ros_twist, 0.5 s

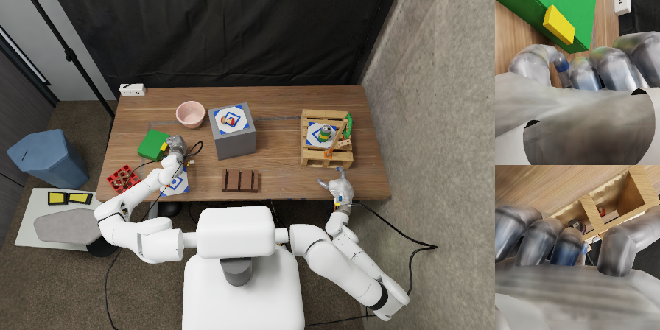R 387 -424 90, 72 44 -53, -45 88 12, 95, tips -57 -118 216, -67 -232 217, -19 -163 137, 1 -167 131, 22 -172 125. L 608 344 39, 32 74 -59, 92 -39 1, 0, tips -34 156 208, -37 179 212, -11 152 136, 10 155 132, 31 158 127. Camera -188 -30 1350, 46 -1 -89, -4 -100 -1

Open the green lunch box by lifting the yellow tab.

right_twist: {linear: {x: 0.000, y: 0.000, z: -0.001}, angular: {x: 0.00, y: 0.00, z: 0.00}}
right_gripper: {position: 0.095}
right_thumb: {thumb_x: 0.000, thumb_y: 0.000, thumb_z: 0.000}
right_index: {index_x: 0.000, index_y: 0.000, index_z: 0.000}
right_middle: {middle_x: 0.000, middle_y: 0.000, middle_z: 0.000}
right_ring: {ring_x: 0.000, ring_y: 0.000, ring_z: 0.000}
right_little: {little_x: 0.000, little_y: 0.000, little_z: 0.000}
left_twist: {linear: {x: 0.016, y: 0.033, z: -0.028}, angular: {x: 0.01, y: 0.00, z: 0.00}}
left_gripper: {position: 0.000}
left_thumb: {thumb_x: 0.000, thumb_y: 0.000, thumb_z: 0.000}
left_index: {index_x: 0.000, index_y: 0.000, index_z: 0.000}
left_middle: {middle_x: 0.000, middle_y: 0.000, middle_z: 0.000}
left_ring: {ring_x: 0.000, ring_y: 0.000, ring_z: 0.000}
left_little: {little_x: 0.000, little_y: 0.000, little_z: 0.000}
